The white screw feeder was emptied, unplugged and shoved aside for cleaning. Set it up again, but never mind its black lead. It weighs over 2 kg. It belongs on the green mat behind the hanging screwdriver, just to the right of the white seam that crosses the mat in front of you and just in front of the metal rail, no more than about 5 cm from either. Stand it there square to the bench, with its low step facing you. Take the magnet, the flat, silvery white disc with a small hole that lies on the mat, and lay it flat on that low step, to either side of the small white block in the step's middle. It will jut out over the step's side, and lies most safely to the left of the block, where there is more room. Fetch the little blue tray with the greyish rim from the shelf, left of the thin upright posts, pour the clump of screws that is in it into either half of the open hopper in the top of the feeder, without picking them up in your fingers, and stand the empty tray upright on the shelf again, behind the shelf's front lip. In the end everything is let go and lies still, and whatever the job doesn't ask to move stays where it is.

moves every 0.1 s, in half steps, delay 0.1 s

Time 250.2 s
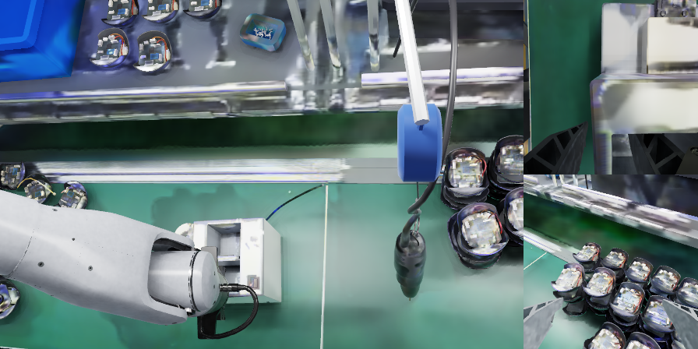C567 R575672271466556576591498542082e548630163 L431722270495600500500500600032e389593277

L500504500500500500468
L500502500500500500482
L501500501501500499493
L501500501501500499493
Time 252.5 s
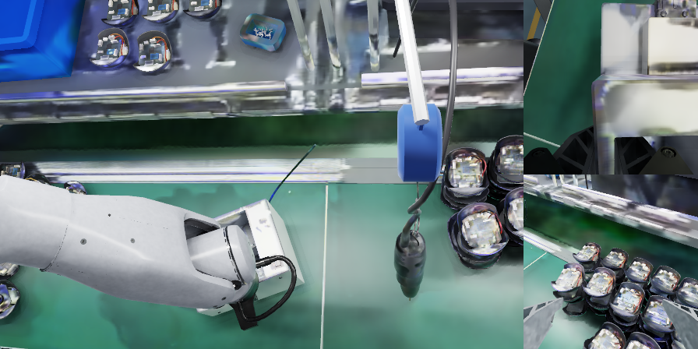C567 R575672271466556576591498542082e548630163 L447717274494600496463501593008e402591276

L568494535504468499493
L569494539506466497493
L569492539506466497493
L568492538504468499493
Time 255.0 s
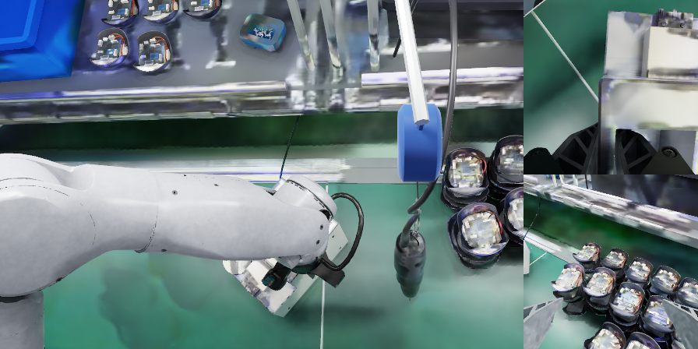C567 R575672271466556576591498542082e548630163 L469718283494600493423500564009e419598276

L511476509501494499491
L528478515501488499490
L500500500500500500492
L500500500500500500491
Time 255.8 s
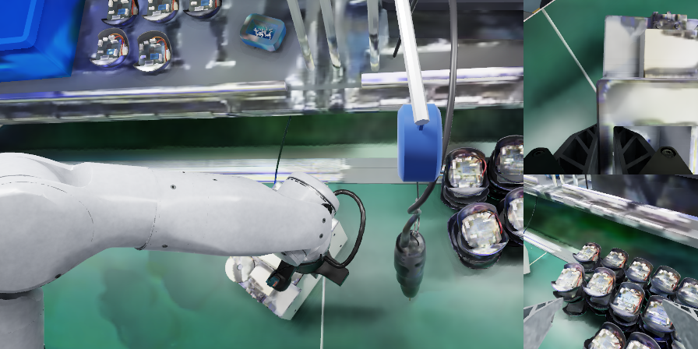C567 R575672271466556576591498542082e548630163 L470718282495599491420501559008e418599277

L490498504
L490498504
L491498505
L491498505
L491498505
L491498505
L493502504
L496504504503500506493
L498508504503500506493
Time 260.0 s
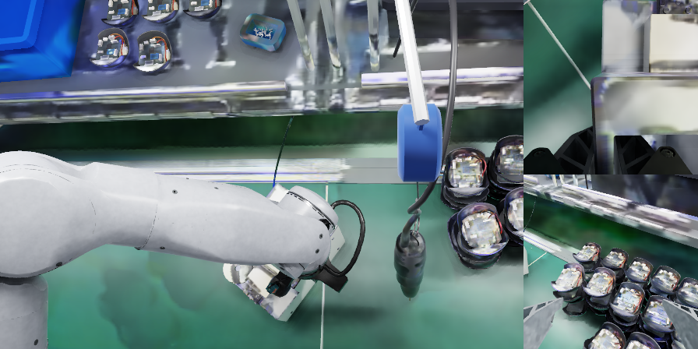C567 R575672271466556576591498542082e548630163 L470722282496600495422500562007e416604280

L504474510e486494502
L507472510e484494501
L515474510501496499493
L519476512501492499493
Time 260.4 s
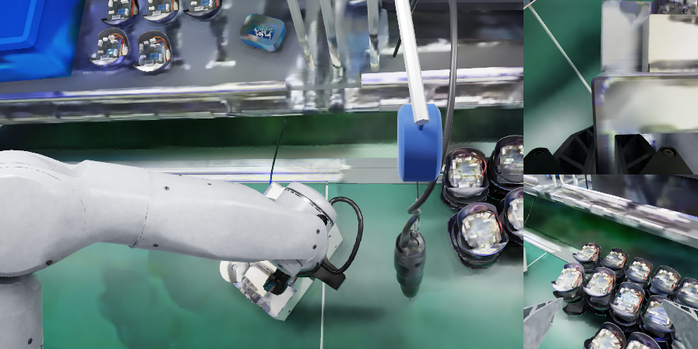C567 R575672271466556576591498542082e548630163 L469719282495600494421499561008e415603280

L532478525503486497493
L541480535504480499493
L551484540504476499493
L554488540503474497493e521530505
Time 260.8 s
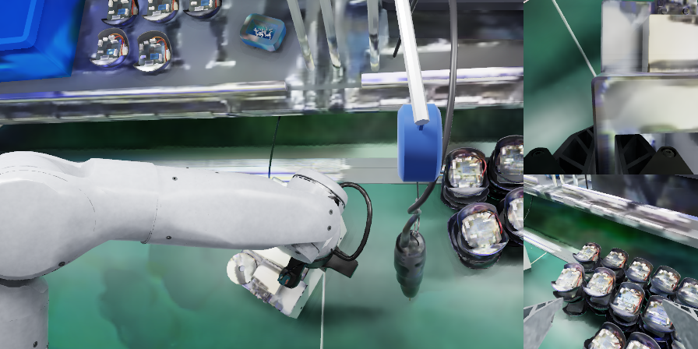C567 R575672271466556576591498542082e548630163 L475717286495600494413498549008e418605280

L555490542503474497493e519538509
L555490542501472499493
L558490539500472497492
L558488542503472497492
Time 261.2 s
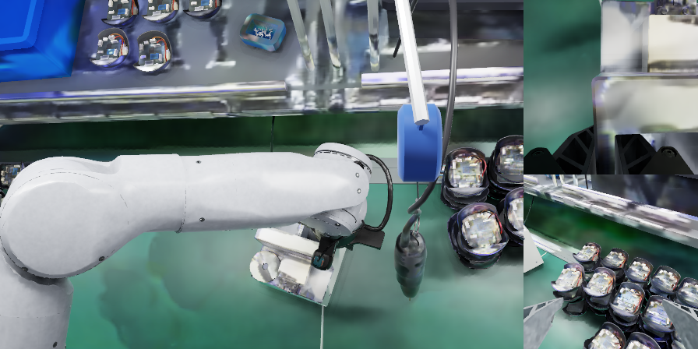C567 R575672271466556576591498542082e548630163 L485717294496600493405498531008e423612280

L552488541503472497492
L550490541503472497492e521550502
L546492534501476499492e520554501
L549490523500480497491
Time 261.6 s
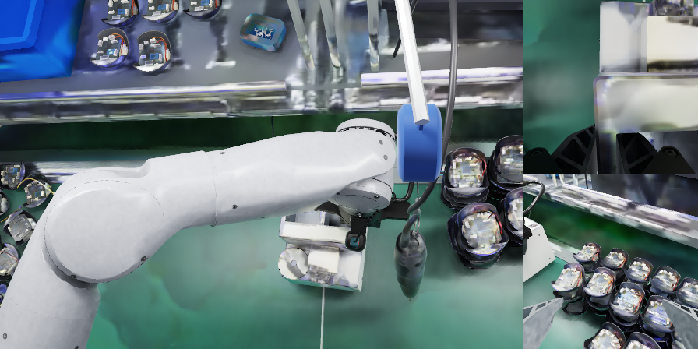C567 R575672271466556576591498542082e548630163 L493717301497600495401497512010e430620279

L549488509500486497491
L546488506500492497491
L541490506
L537492504e526532484
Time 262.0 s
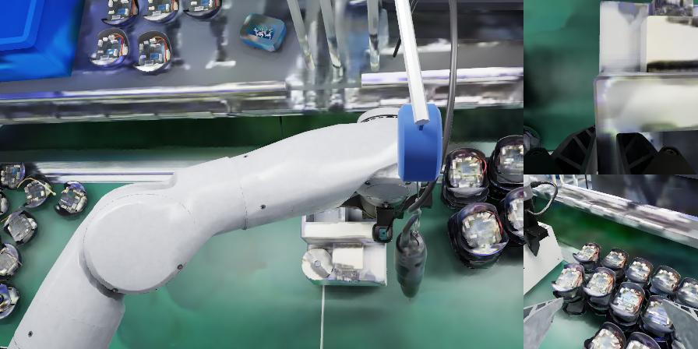C567 R575672271466556576591498542082e548630163 L502717302498600494400498506010e436626277

L524492502e513522493
L517498501
L515502502
L513500505
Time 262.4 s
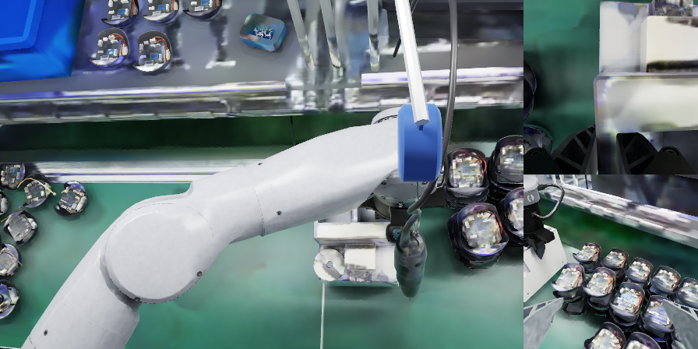C567 R575672271466556576591498542082e548630163 L505718302498600495400498506010e439632275

L510500502
L511502498
L507502502
L504502502
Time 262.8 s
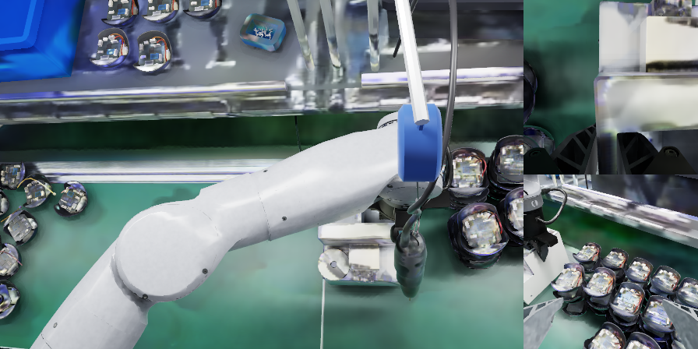C567 R575672271466556576591498542082e548630163 L507720302498600495400498506010e439637274

L501506501
L500504500
L497502500499500501525
L496500498499500501525
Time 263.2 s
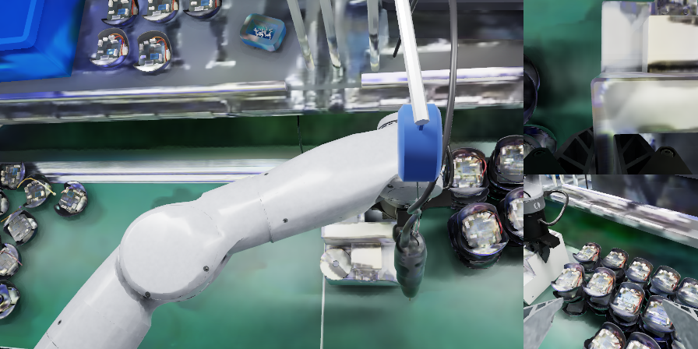C567 R575672271466556576591498542082e548630163 L507721302499600495400499505011e439640274

L500500500500498500518
hold
hold
hold
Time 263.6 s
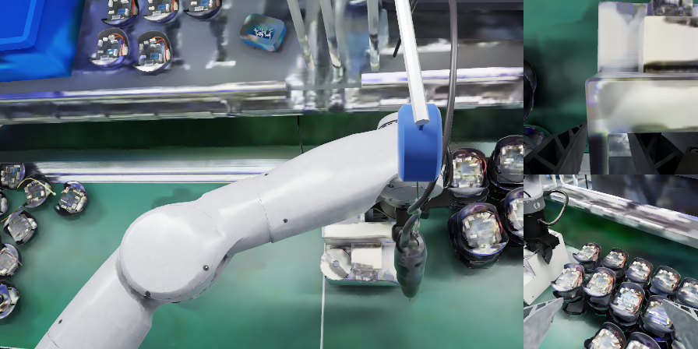C567 R575672271466556576591498542082e548630163 L507721302498600495400499505031e439639274

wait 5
L500460506
L498420513
L495402521
L488406522
L464434523507504499500
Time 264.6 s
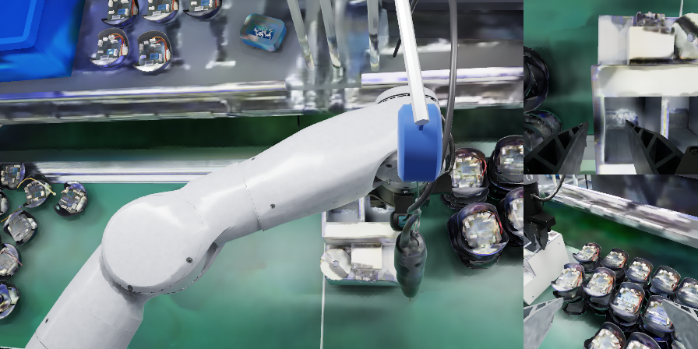C567 R575672271466556576591498542082e548630163 L505704305498600494400498504031e435631277

L445460524514504498500e422434540
L438474522514504498500e421434533
L428474529515504502500
L428476526514504500500
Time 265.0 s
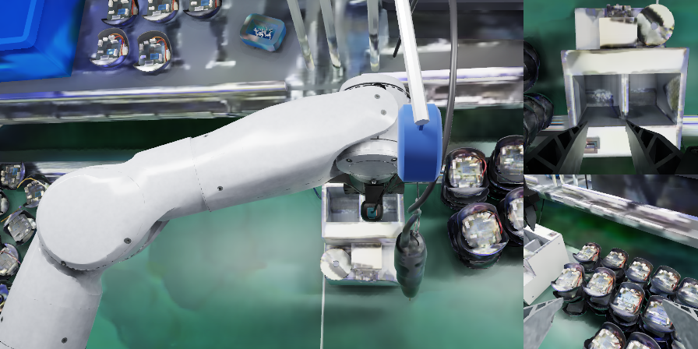C567 R575672271466556576591498542082e548630163 L495698309500600503400500507031e422620283

L431476526514504498500
L434476529513504499540e436444502
L435474533513502499540e444442495
L436470537515502502537
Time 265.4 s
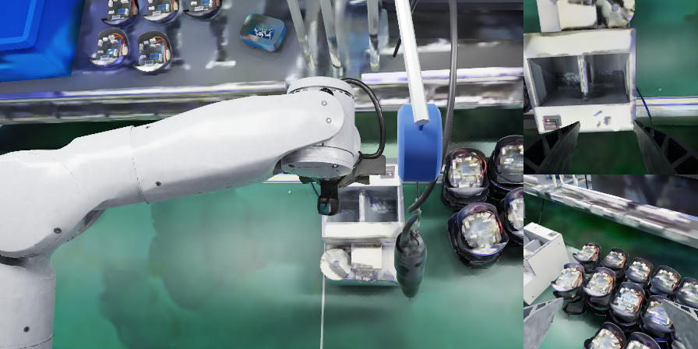C567 R575672271466556576591498542082e548630163 L482693315502599513400501510065e408612285

L442470540514502500518
L446468542514504498507
L446468545514504498500
L447468546513502499500
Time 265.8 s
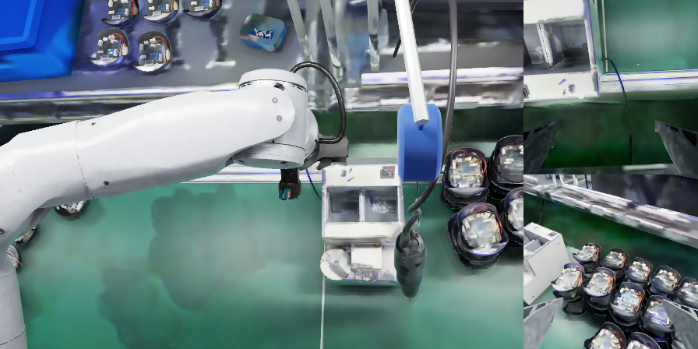C567 R575672271466556576591498542082e548630163 L472687322504597522401501512082e399606284

L450468546513502499500
L452468548513502499500
L454470551513502499500
L457474557514502498500
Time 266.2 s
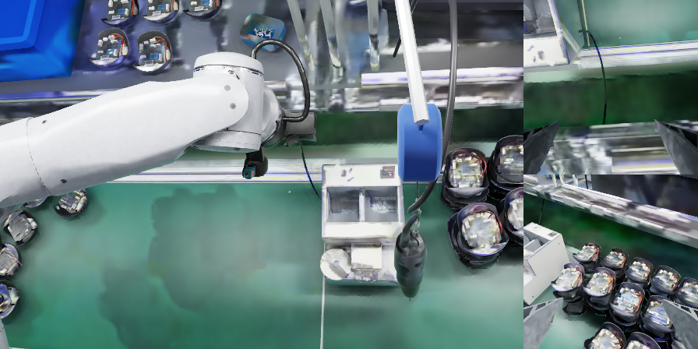C567 R575672271466556576591498542082e548630163 L463681332505595531401501514082e390603282

L461478550513502499500
L467482553513502499500
L472482561514504498500
L474488557511502498500
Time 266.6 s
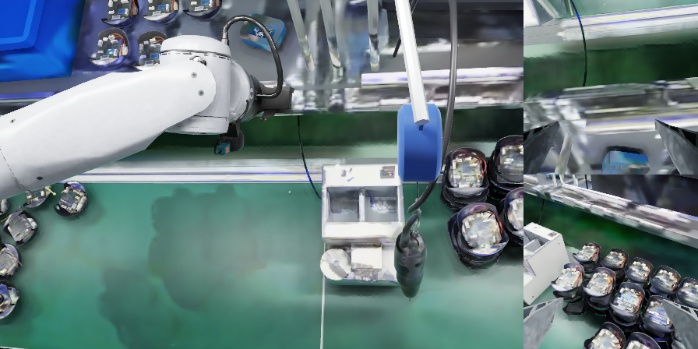C567 R575672271466556576591498542082e548630163 L456675345508590542402501518082e384603281

L480494560510502499500
L486498565511502500500
L488500560513502499500
L493504531506502500500
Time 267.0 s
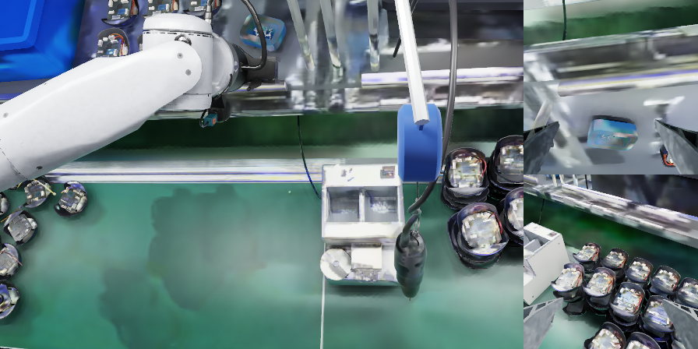C567 R575672271466556576591498542082e548630163 L453673358511586550402500520082e383604282

L495506524503500500500
L500504533506500500500
L500506533506500500500
L501506524
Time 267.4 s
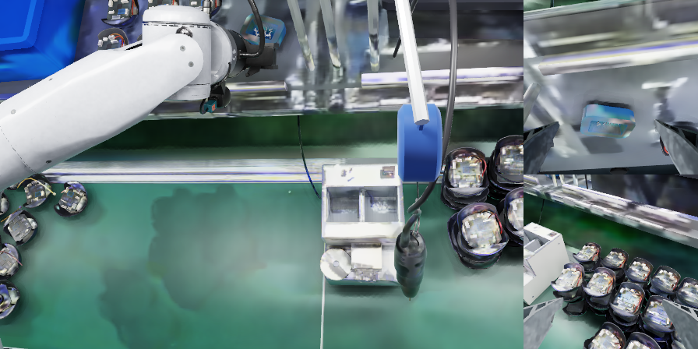C567 R575672271466556576591498542082e548630163 L453674364511584553402500520082e385606283

L499506520503502500500
L499504517
L498506513
L500504514503500500500
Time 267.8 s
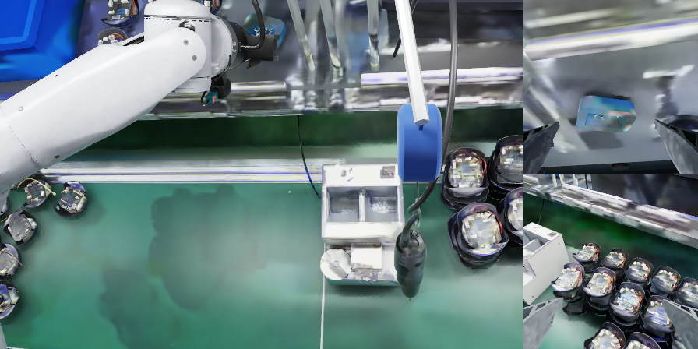C567 R575672271466556576591498542082e548630163 L453674367512583554402500521082e386607283

L500504514
L501504513503500500500
L500504508
L499504501
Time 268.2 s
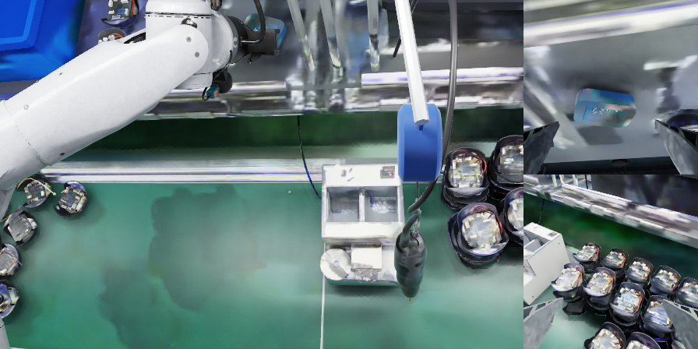C567 R575672271466556576591498542082e548630163 L453674370513582556402500521082e387608284

hold
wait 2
L501514510500516503500
L505524517499532501500
L498534524499526501500
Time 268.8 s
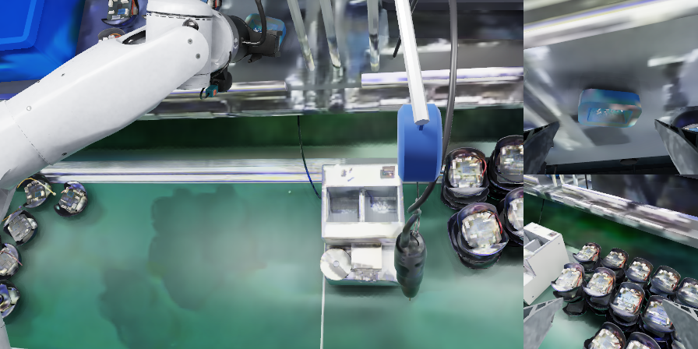C567 R575672271466556576591498542082e548630163 L455677372519582554406500534082e387610284

L498534524500520500500
L501524513500512500500
L500520511
L505520512
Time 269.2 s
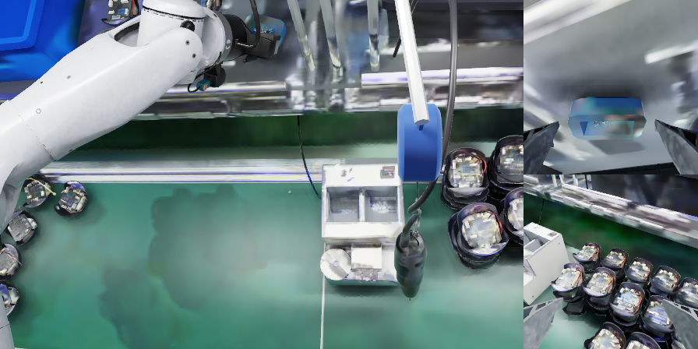C567 R575672271466556576591498542082e548630163 L455681375524582553409500542082e387613285

L505522512
L504518510
L504514507
L503510506
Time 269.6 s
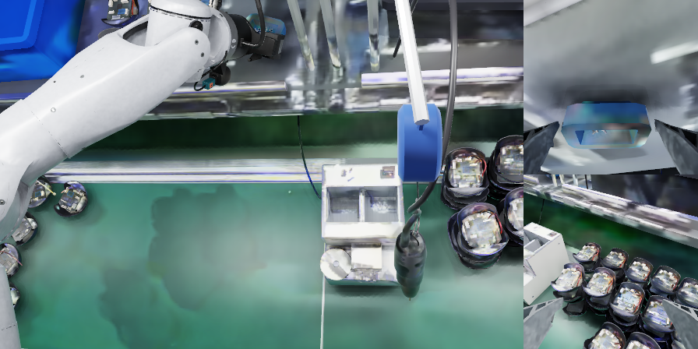C567 R575672271466556576591498542082e548630163 L456685377524582552409500542082e389615286

L503510506
L503512506
L504514507
L503508506
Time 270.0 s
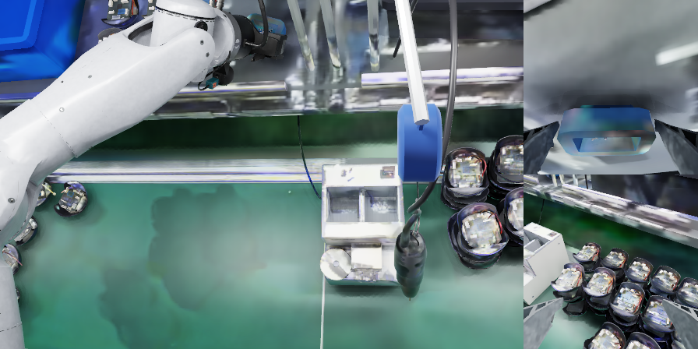C567 R575672271466556576591498542082e548630163 L457687379524582552409500542082e391617287

L500504503499500501460
L500502500499500501460
L500502500500500500474
L499502499500500500485
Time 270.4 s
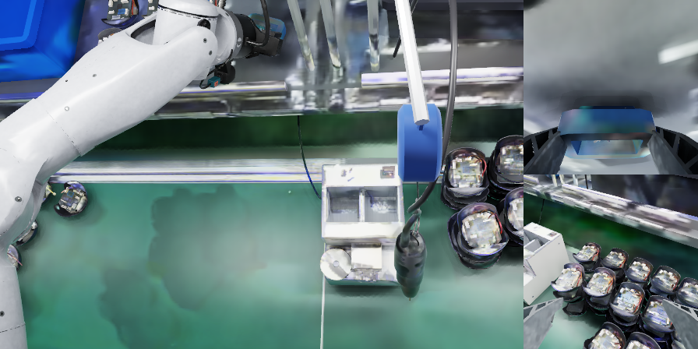C567 R575672271466556576591498542082e548630163 L457687379524582552409500542058e392617287

L499502499500500500485
L499502499500500500485
hold
hold
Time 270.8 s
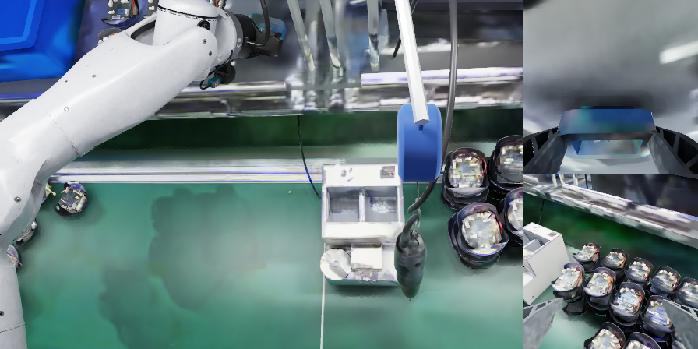C567 R575672271466556576591498542082e548630163 L457687379524582552409500542058e391616287

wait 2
L499472493
L499442487
L499428482499494496490
L500434473496490493490
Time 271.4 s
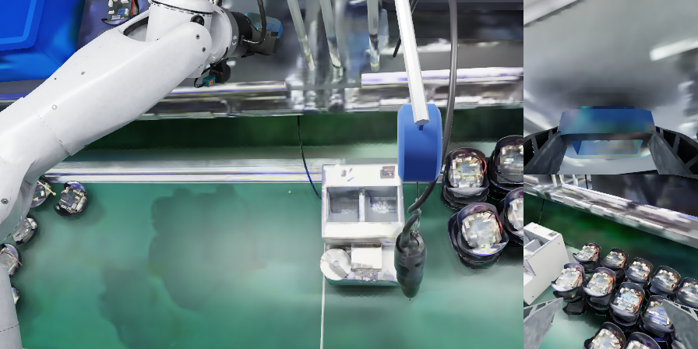C567 R575672271466556576591498542082e548630163 L456680376523583551408500540058e389613285

L497458456489482491490
L493472443485472487490
L495482436485470487490
L492484436483470488490
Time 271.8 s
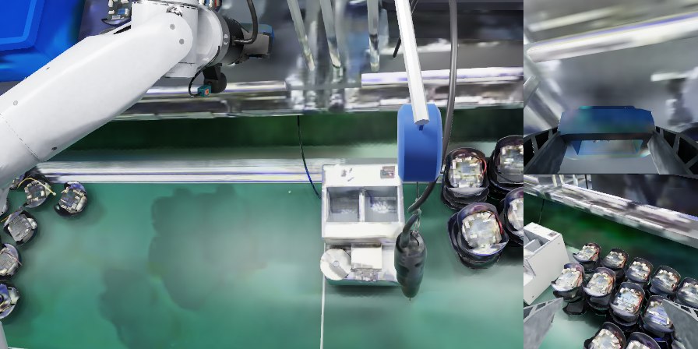C567 R575672271466556576591498542082e548630163 L453675364519587546403510521058e383608283

L494484435482472487490
L494484438484470485490
L495486439484470485490
L496488438482470487490
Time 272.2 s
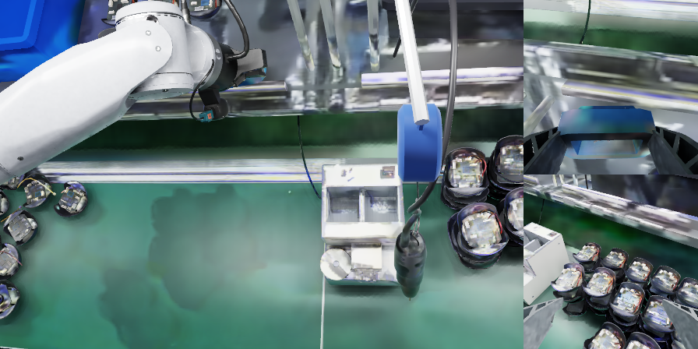C567 R575672271466556576591498542082e548630163 L451675350518591537402520497058e378605281

L501490442483470488490
L508494444483470488490
L513498447482470487490
L517500451482470487490
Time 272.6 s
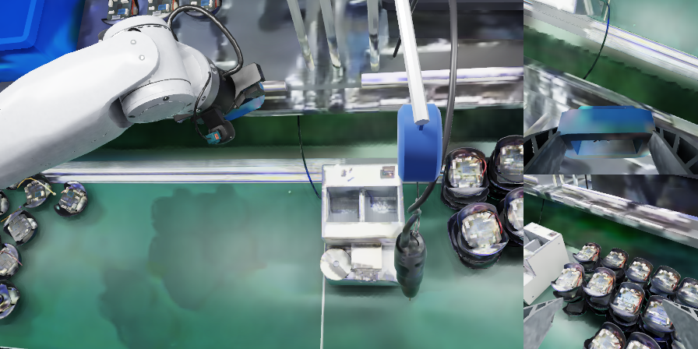C567 R575672271466556576591498542082e548630163 L451675339517594529407525474058e375605279

L524506456482470487490
L530512456482470487490
L537516457482470487490
L541518459482472487490
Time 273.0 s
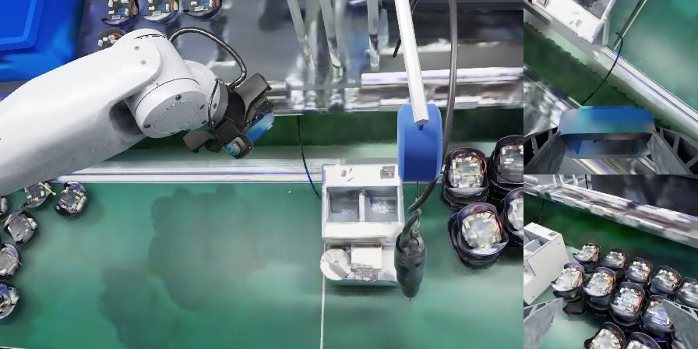C567 R575672271466556576591498542082e548630163 L456678329521596519420528447058e376607280

L549522465482472487490
L554524466482470487490
L558526468482470487490e526540519
L558526471482470487490e526544519
